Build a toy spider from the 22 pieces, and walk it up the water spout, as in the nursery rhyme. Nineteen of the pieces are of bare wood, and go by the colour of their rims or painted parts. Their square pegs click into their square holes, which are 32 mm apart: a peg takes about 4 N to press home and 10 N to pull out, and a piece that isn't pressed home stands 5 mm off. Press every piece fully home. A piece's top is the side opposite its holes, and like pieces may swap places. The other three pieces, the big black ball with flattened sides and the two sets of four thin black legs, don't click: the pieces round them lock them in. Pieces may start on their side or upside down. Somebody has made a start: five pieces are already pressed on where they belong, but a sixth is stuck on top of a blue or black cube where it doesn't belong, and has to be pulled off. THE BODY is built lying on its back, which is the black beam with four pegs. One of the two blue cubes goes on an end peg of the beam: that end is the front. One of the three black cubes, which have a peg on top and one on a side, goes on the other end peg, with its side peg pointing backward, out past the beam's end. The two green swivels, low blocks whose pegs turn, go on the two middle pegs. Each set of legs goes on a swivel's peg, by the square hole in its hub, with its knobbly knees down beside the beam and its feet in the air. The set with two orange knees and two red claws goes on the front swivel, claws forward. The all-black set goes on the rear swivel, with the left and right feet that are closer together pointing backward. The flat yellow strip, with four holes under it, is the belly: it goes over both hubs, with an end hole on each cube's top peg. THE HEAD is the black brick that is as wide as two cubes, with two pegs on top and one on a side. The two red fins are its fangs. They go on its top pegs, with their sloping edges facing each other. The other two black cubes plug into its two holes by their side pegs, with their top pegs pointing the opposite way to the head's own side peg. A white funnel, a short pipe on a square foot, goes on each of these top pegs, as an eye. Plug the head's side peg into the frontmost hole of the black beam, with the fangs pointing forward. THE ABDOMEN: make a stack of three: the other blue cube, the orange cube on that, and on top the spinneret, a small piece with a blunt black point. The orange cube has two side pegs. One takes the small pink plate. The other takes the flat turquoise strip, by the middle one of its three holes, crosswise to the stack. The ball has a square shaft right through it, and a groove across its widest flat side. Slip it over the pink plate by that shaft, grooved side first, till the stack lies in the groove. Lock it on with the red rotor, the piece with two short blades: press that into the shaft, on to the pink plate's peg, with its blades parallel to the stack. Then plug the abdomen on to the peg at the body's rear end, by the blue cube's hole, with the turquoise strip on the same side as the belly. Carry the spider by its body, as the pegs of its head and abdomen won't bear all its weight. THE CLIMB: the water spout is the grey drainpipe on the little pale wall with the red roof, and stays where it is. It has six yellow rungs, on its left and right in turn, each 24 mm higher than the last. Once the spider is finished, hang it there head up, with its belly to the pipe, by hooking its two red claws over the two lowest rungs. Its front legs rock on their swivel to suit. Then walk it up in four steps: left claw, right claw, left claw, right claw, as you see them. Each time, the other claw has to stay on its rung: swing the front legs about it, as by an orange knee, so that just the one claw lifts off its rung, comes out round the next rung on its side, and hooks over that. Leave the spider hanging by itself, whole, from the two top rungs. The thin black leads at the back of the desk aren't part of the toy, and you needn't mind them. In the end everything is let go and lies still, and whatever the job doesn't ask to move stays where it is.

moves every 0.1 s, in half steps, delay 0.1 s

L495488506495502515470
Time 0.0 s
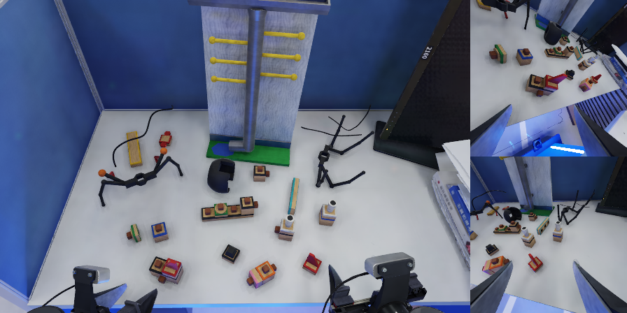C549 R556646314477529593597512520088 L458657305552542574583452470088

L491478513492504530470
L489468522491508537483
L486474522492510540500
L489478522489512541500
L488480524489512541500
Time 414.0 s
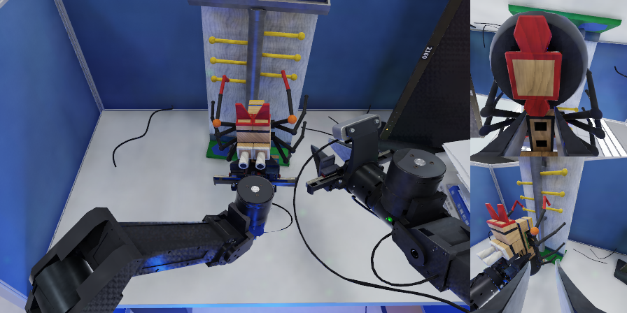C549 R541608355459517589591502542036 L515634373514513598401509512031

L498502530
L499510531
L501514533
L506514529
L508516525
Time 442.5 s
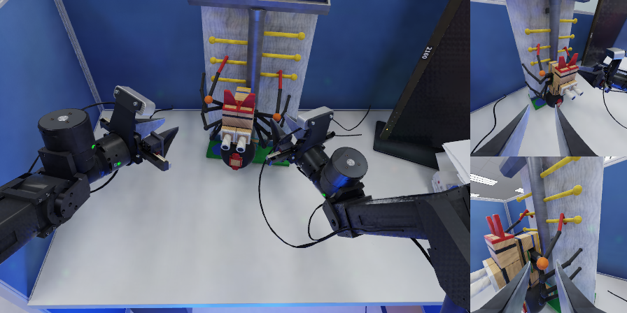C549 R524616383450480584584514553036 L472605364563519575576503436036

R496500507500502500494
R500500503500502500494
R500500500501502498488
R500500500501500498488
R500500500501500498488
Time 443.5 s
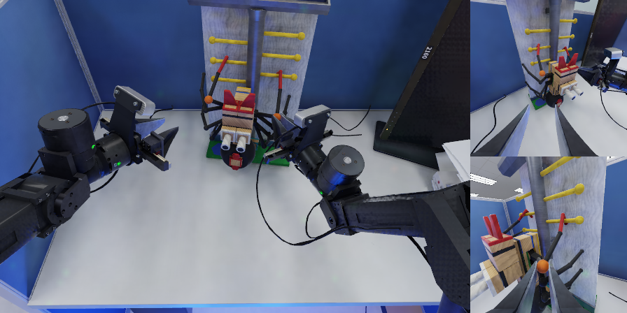C549 R523616384451480585584513552018 L472605364563519575576503436036

R500500500500500500504
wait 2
R503494500500500497500
R503490500500500494500
R503488497498498493500
R504484498498498493500
R505480497499500492500
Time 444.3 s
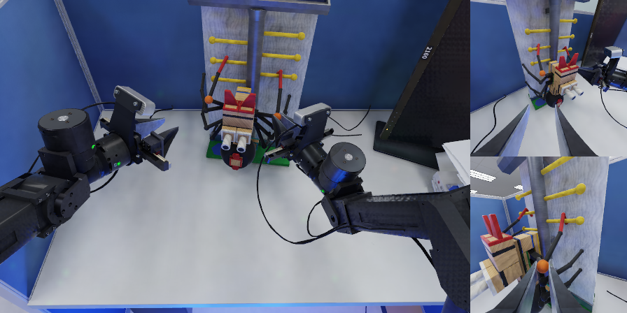C549 R524616384450483585584512552018 L472605364563519575576503436036

R504480495501502490500
R502478494502504489500
R504478493502504489500
R504476490503510484500
R500474487503516481500
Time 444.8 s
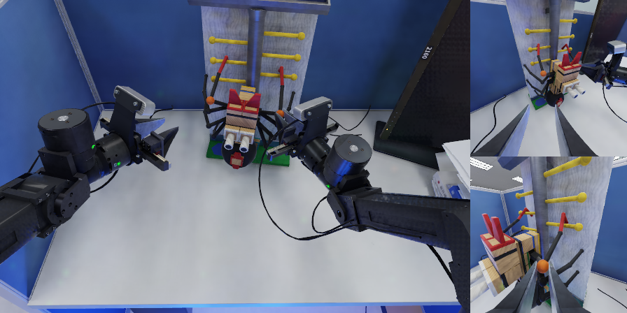C549 R525613383451489586586505550018 L472605364563519575576503436036

R497472485503518481500
R497472482503518481500
R494468482504520480500
R491466479503522479500
R490466478502522476500
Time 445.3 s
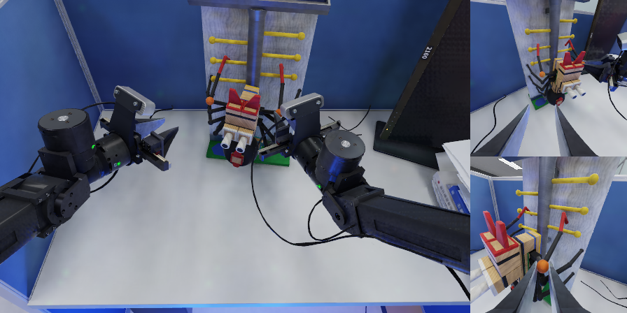C549 R523609379462496592592491538018 L472605364563519575576503436036

R490464478504522477500
R492462485503516479500
R495462490499510480500
R498460493499506480500
R498458490500506482500
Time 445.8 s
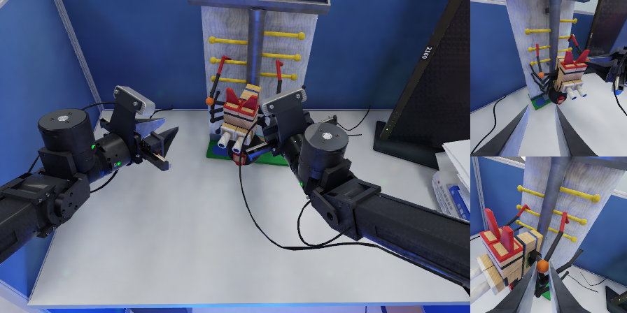C549 R521605376474505596593474526018 L472605364563519575576503436036

R500460494500502484500
R504460498499498486500
R504460501499496489500
R503460500499494489500
R500468500501496493500
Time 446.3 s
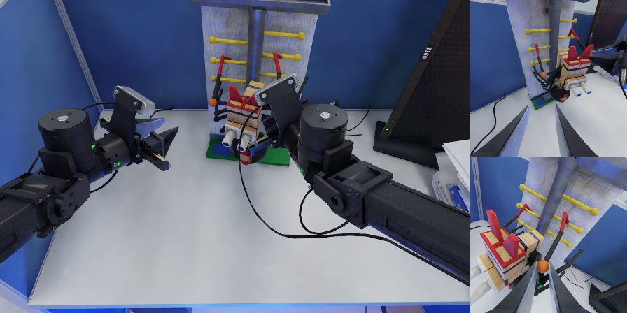C549 R522600375476514596589463527018 L472605364563519575576503436036

R498474499
R498478499506498502500
R498478499506500502500
R498478499506500502500
R498478499506500502500
R498480499506500502500
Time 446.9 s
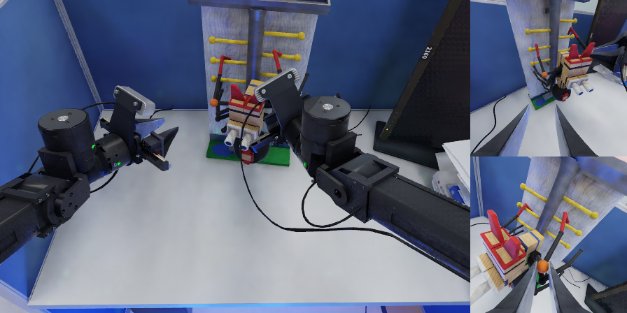C549 R522599375476516596587461529018 L472605364563519575576503436036

R498482499506498502500
R498482499505498504500
R498484499505500504500
R500486500505500504500
R502488501
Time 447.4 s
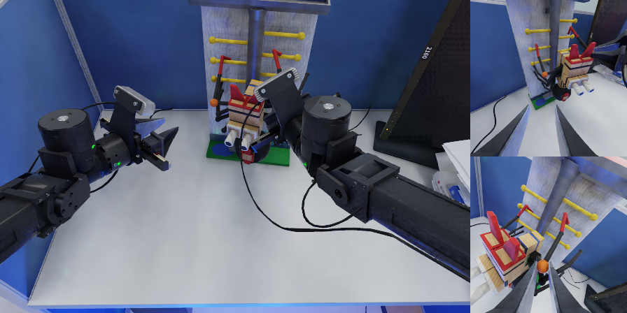C549 R522598375475515596587460529018 L472605364563519575576503436036

R502490501
R502492501
R500494500
hold
hold
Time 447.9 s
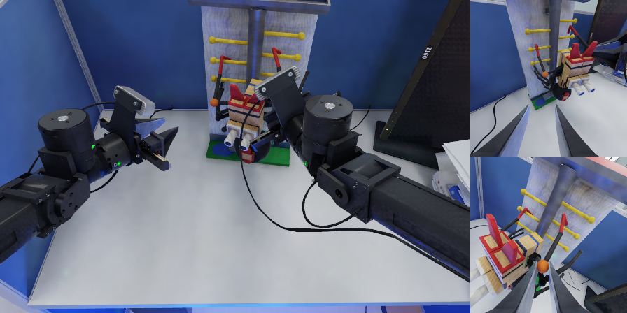C549 R522597375475514596587460529018 L472605364563519575576503436036

hold
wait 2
R508498507499494502500
R515496513496486502500
R517494517494482500500
R515492516494482500500
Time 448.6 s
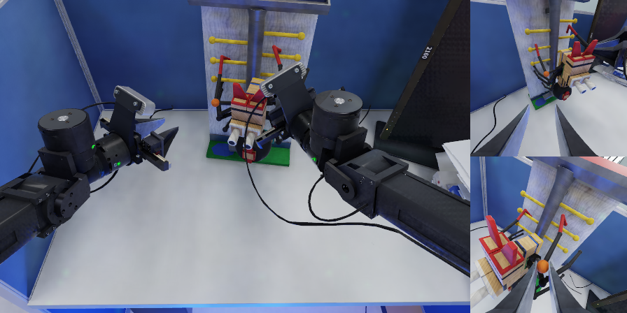C549 R524596377468514594586463535018 L472605364563519575576503436036

R515502516496482505500
R514514517496480510500
R510522519497480513500
R508526518495480515500
R502522510495488509500
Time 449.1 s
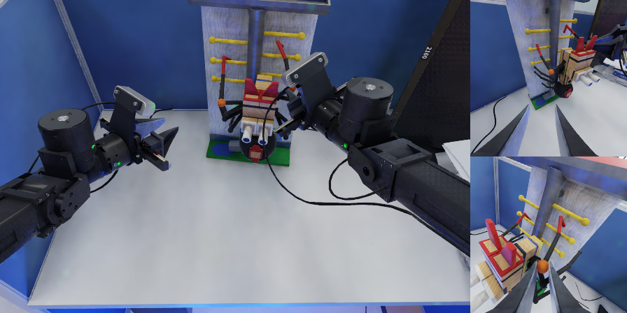C549 R528595381455512589583469546018 L472605364563519575576503436036

R496526505496492507500
R497530503496496507500
R496534505496494510500
R496534505495494509500
R496530502495496506500
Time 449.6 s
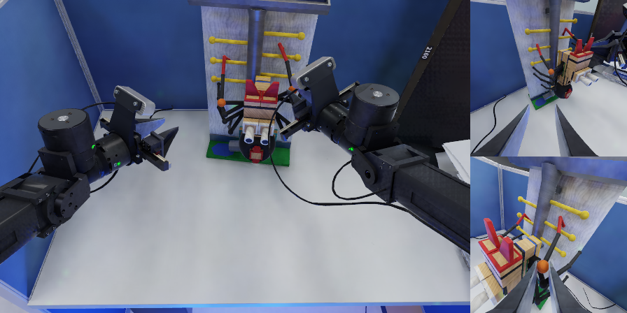C549 R529598383450507587583476550018 L472605364563519575576503436036

R497532503495498506500
R499534504495496506500
R497532503495496506500
R496528502493496502500
R497526500493498499500
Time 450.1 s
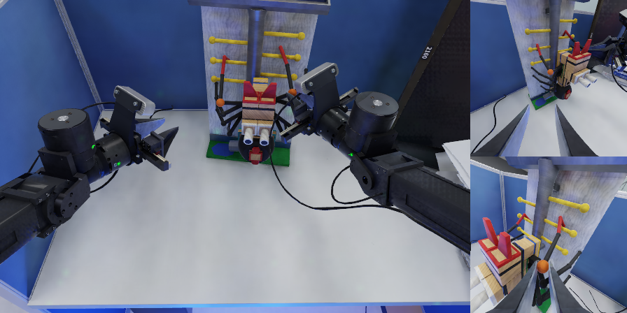C549 R529600383449503586584481551018 L472605364563519575576503436036

R496524499494498498500
R496524499494498498500
R497524500494498498500
R497524500494498498500
R497524500494498498500
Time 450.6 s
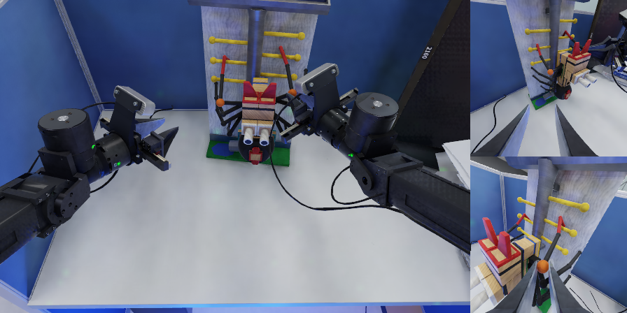C549 R529600383449503586584481551018 L472605364563519575576503436036

R497522500494500498500
R498520499494500498500
R498516499494500498500
R500514500
R500510500
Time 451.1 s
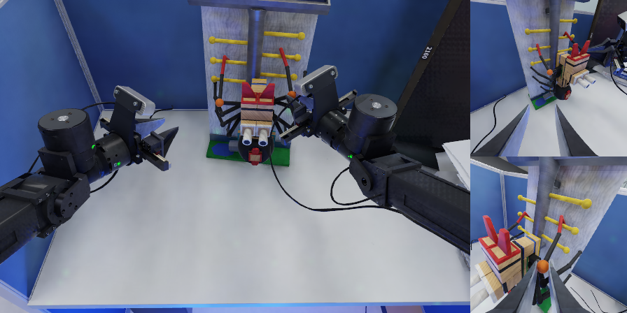C549 R529602383448504586584481551018 L472605364563519575576503436036

R500506500
R500506500
R500506500
R500504500
hold
R502502501498500499519 L511504518504502493500
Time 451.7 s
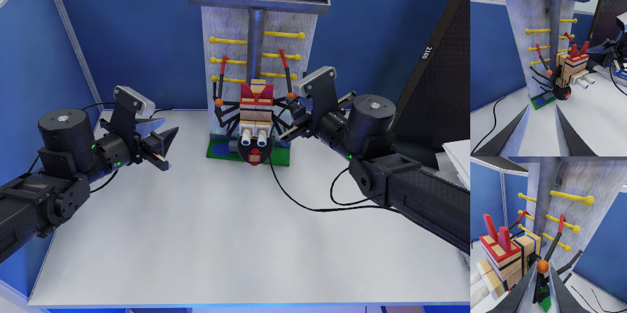C549 R529602383448505585584482552018 L472605364563519575576503436036

R500502500498500499519 L522506535507502485500
R514496483502500501512 L530510542510504479500
R524494466 L533506539511506478500
R530484444497504503500 L531504532511506478500
R528476434493506508500 L527506526510506479500
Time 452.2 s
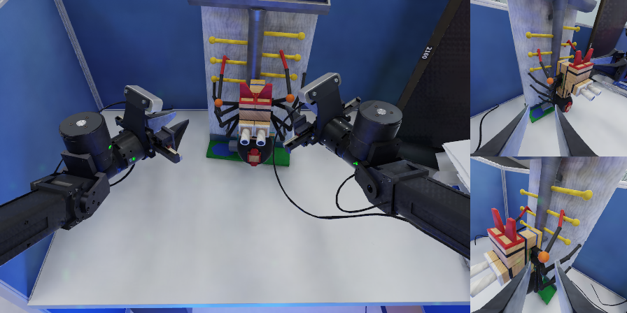C549 R531603378448507585584482552036 L477607372565507575576497435036

R522486447491506508500 L521502518509506484500
R520496446484510510500 L519504514507506485500
R521502439478514510500 L521506513509506484500
R520496440480514511500 L521508510507506485500
R521504452482512511500 L518510507507506485500
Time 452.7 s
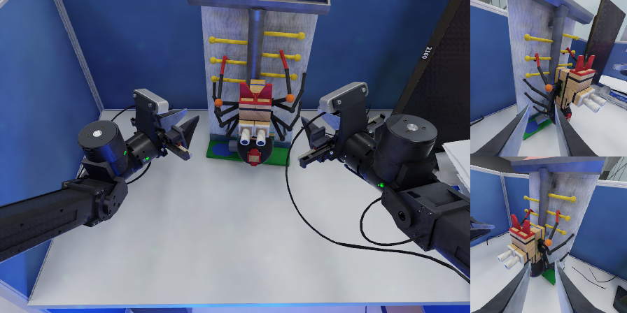C549 R536598364453511588588492548036 L481609376568494573573492432036

R520512459484510510500 L517510504508506488500
R516510466486510507500 L516512503506506490500
R512506474490508505500 L514508502505506491500
R507506485493504502500 L513504506502504494500
R504506495 L516500509
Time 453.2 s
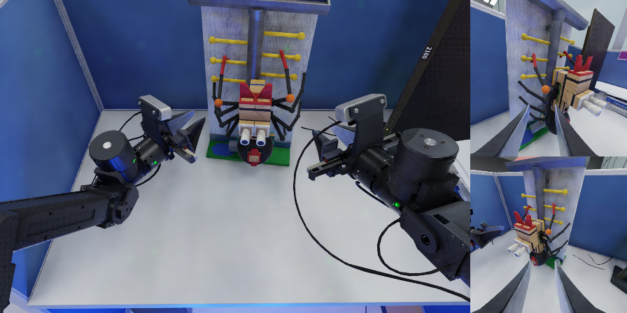C549 R540598355458516589591501542036 L484611378569484570570490429036

R501506498 L516498512
L515502510500502497500
L514504512
L514504512
L511500509
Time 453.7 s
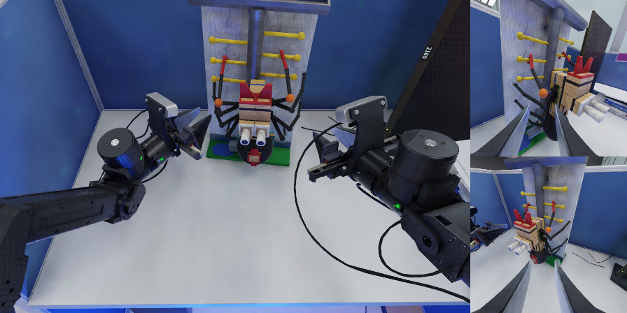C549 R540599355459518589591501542036 L488611380570482569568489428036

L508506507
L505506504
L503508503
L503506503
L503506503
L503506503
L502506501
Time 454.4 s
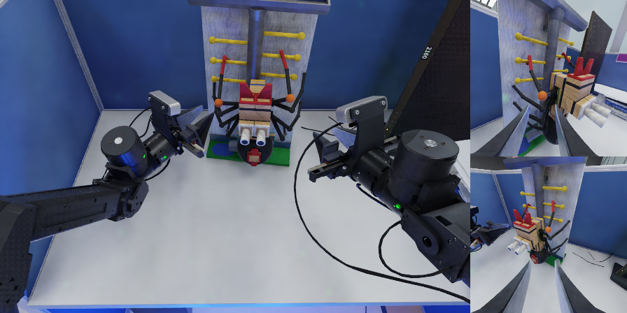C549 R540599355459518589591501542036 L488611381570482569568489428036

hold
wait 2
L508500509
L516496519503500500500
L517498520
L514500517502502501500
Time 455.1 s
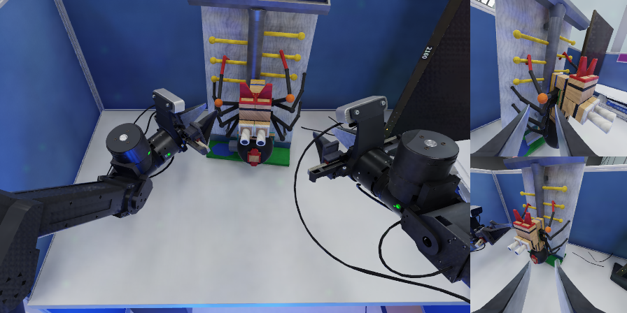C549 R540599355459518589591501542036 L490611383570482569568489428036

L511498515
L506498508
L508498507
L510498506
L507500504
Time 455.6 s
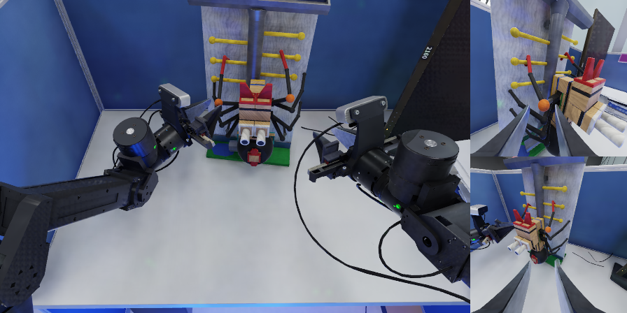C549 R540599355459518589591501542036 L493611386571482569568489427036

L508498507
L508496509
L506498505502500501494
L502500501502500501494
L500500500502500501488
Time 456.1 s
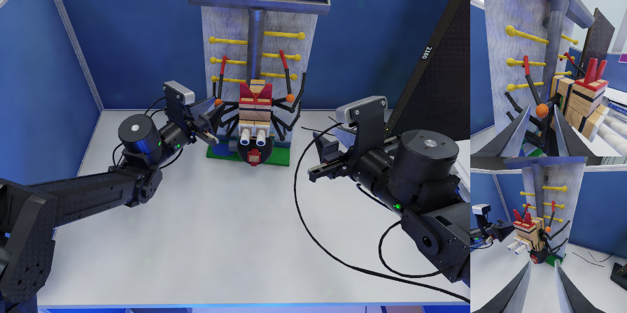C549 R540599355459518589591501542036 L494610388571482568567489427032

L500500500502500501488
L500500500502500501488
L500500500502500501489
L500498500503500500490
L500498500503500500494
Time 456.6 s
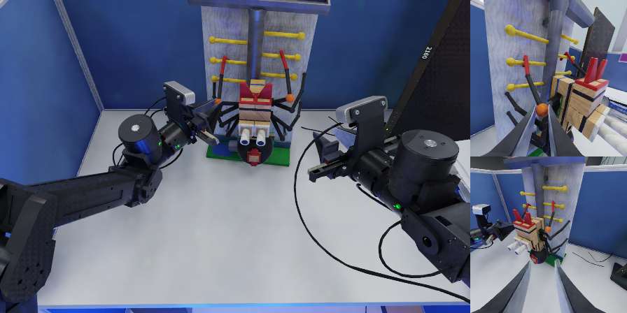C549 R540599355459518589591501542036 L494610388571482568568490427017

L500498500502500501494
L500498500502500501494
L500500500502500501504
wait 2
L494494500500498503500
L492490501500498506500
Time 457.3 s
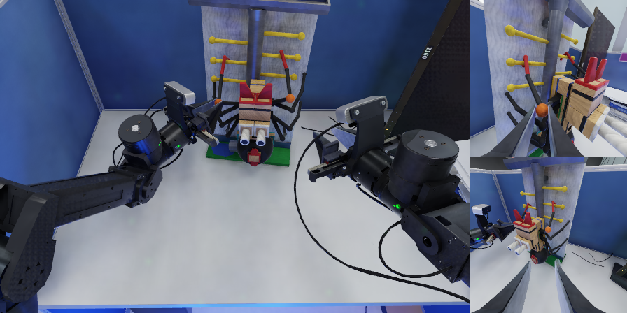C549 R540599355459518589591501542036 L494610388571482568568490427017

L487488502499500507500
L486482501502500507500
L486480498502498507500
L487478497502496510500
L487476497504494511500
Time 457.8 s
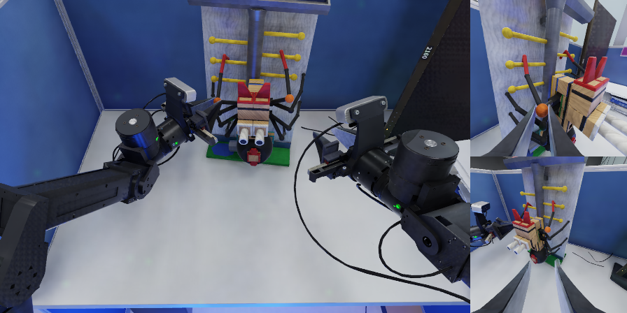C549 R540599355459518589591501542036 L494609388572487568568495427017

L487478497504494511500
L489474491505490512500
L492472485505486515500
L492470482507482517500
L492470482507480517500
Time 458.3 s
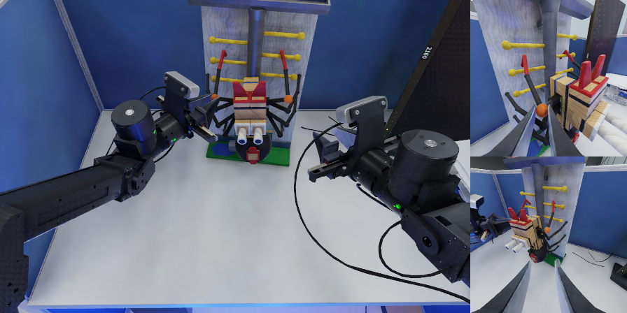C549 R540599355459518589591501542036 L493606386569494572573505431017

L494468479506478518500
L496468478506476521500
L498468477506476521500
L500468476507476519500
L499468483504480520500
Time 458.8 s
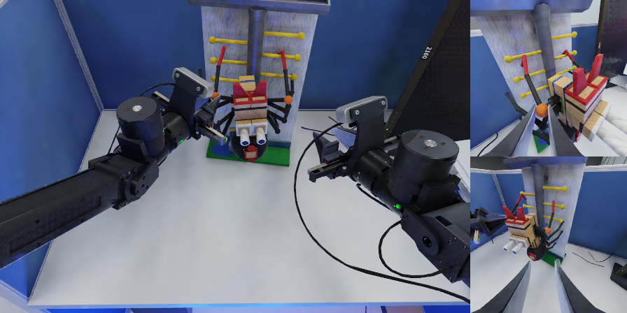C549 R540599355459518589591501542036 L493601381557502582580521444017

L498466487503486518500
L494464492503490518500
L495460490504492517500
L494458495503496515500
L493458499502500513500
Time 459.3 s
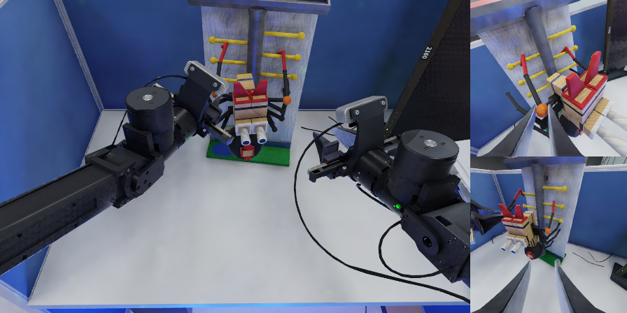C549 R540599355459518589591501542036 L494596379548512587579536451017

L493458499502502513500
L492458501502502513500
L494466500503502505500
L497474500
L498478499505500494500
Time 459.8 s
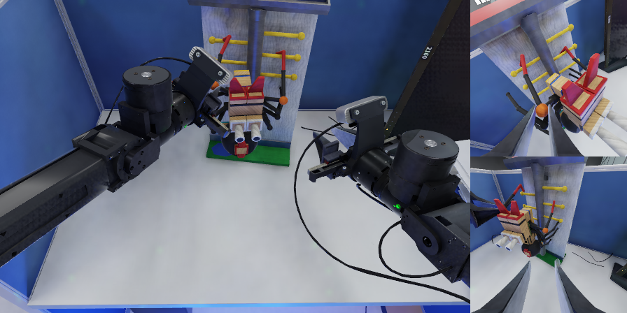C549 R540599355459518589591501542036 L493593379548519586575542449017

L498478499505500494500
L497478500505500494500
L497478500505500494500
L498480499505500494500
L498480499504500495500
L500480500505500497500
L500482500
L498484499
L498484499
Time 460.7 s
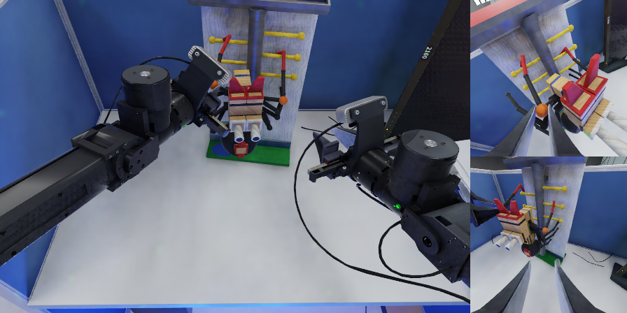C549 R540599355459518589591501542036 L493592379549518585575542448017

L497488500
L499494502
L500496500
hold
hold
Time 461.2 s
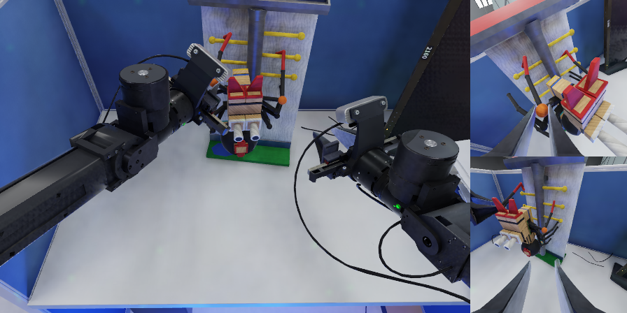C549 R540599355459518589591501542036 L493591379549516586575542449017

hold
L495496509498506499500
L488492516497514500500
L488494524494520500500
L490504523493520502500
L494520522490520496500
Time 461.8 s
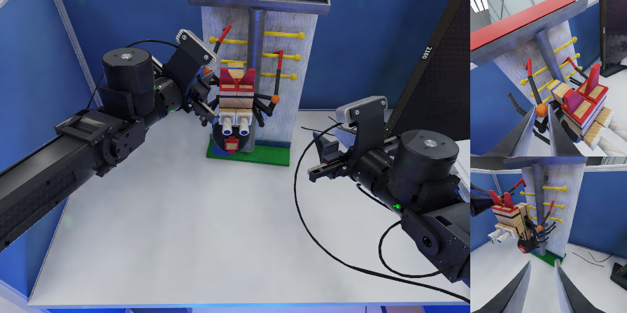C549 R540599355459518589591501542036 L490586382556515582572541444017

L497532521489520491500
L500538521489522488500
L500538521488522487500
L503540515488516490500
L508542507488510490500
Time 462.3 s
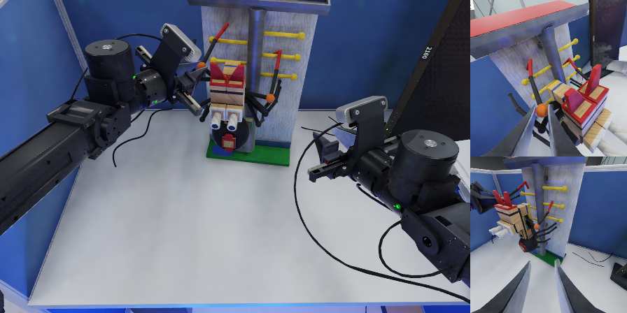C549 R540599355459518589591501542036 L487589388568511572566533432017

L509542502489506491500
L509542502489506491500
L509540502491506492500
L510542501491506492500
L510542501490506494500
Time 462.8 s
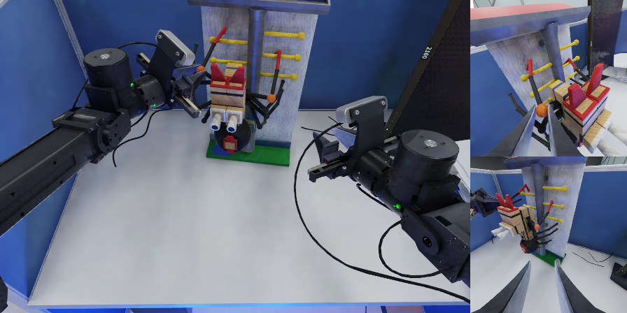C549 R540599355459518589591501542036 L486591389570507571567527431017

L510542501491508495500
L510538501491506498500
L511534499490506499500
L510534498490504502500
L510534498490504502500
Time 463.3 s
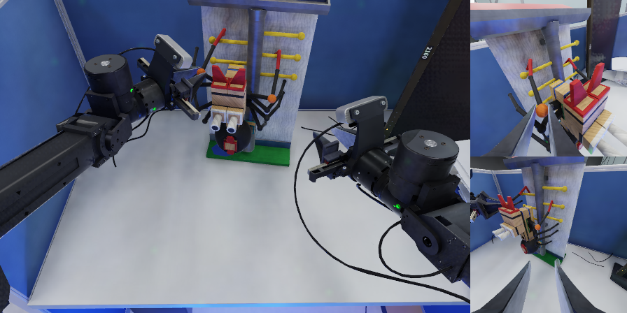C549 R540599355459518589591501542036 L486593389571505570567524430017

L510532498490504502500
L510532498490504502500
L510530498490504502500
L510528498492504503500
L508524497493504502500
L507518495496504502500
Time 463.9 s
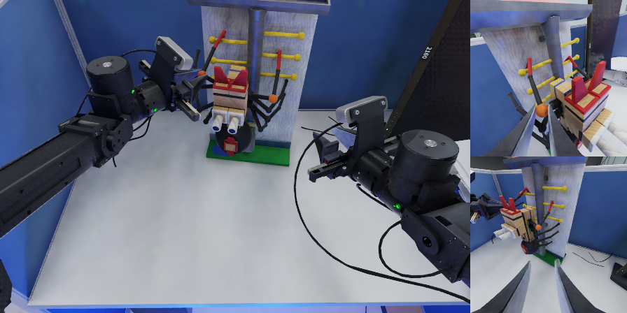C549 R540599355459518589591501542036 L487595389572506570567523429017

L507510495
L505504497
L504504498
L504504498
L503502497
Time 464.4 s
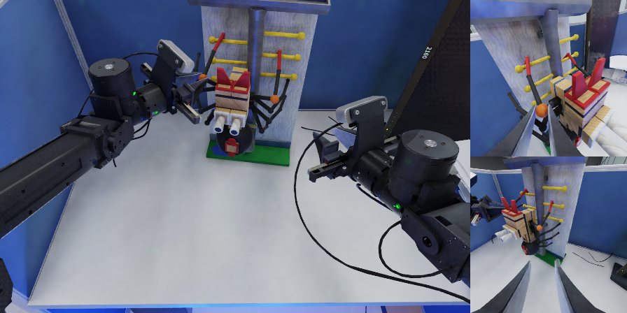C549 R540599355459518589591501542036 L487596389572507569566522428017

hold
hold
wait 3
R489502522506500508500 L500500500500500500519
R478504544512498513500 L500500500500500500519
R471504552516496519500 L479498490500496500512
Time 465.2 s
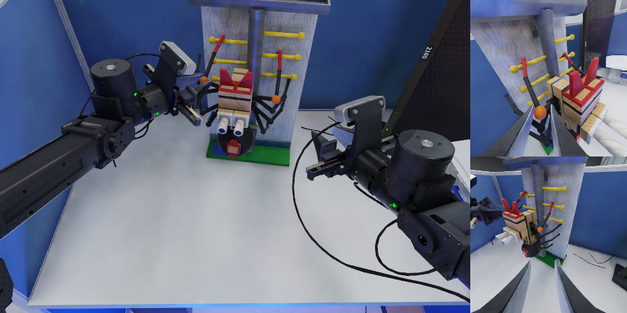C549 R539600357459516590591503541036 L489597388574507566564522426029

R471496546520496520500 L455496482500492500500
R472496539520494520500 L446488461496490499500
R476496534518494519500 L444478449491488498500
R483494523515496513500 L456484462490488496500
R486496517514496512500 L459492462483484496500
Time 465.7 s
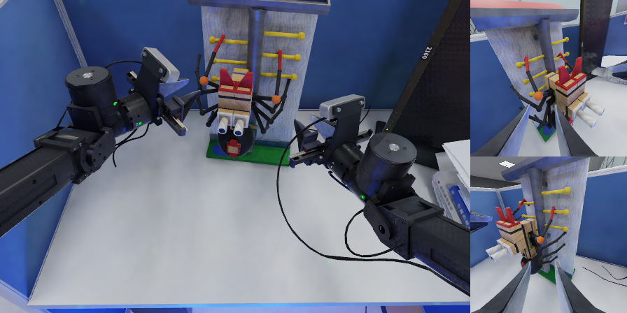C549 R533603368455499590589510544036 L481593378573508568566520427036

R484500515514494515500 L458502453476480495500
R484504513512494513500 L460498455476480495500
R485502511512494513500 L465500461480482496500
R485500508514496512500 L469510468481482497500
R488502505512496510500 L473512474483484498500
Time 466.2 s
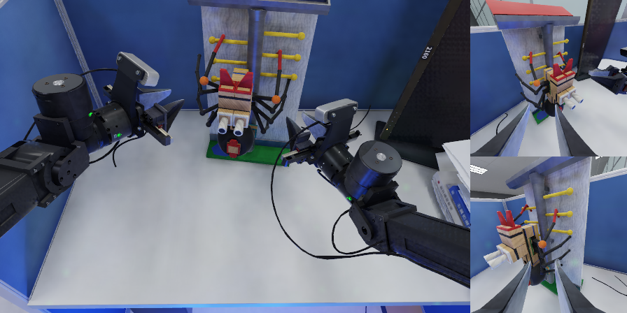C549 R530605371453488587587514548036 L475592366567516573573507432036

R492500503511496509500 L475508483486486498500
R492496509508496507500 L480508496491490498500
R490494512505498504500 L485508503494492500500
R490492512 L486506507497492500500
R491490513503498503500 L486504507497492500500
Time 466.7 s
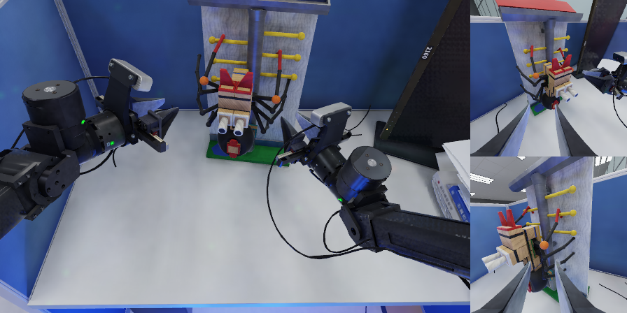C549 R528606373452483586585515550036 L474592363565519573574503433036

R493494515 L486504507497492500500
R491494513505500504500 L486504507497492500500
R494494510 L489502504
R498492506 L493502502
R500492503 L496502502
